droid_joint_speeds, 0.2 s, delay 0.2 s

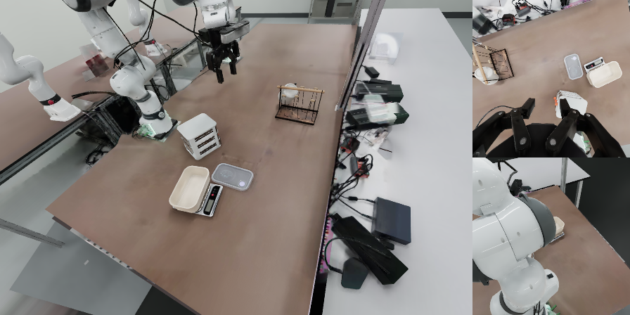R joints 3 -12 2 -116 -1 107 23, 509 35 383, 6 -2 -100, -30 -95 0, 56. Camera 880 -602 744, -34 56 -76, 91 41 -10

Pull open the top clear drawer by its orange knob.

[-0.03, -0.10, 0.24, -0.37, -0.24, 0.33, 1.01, 0.20]
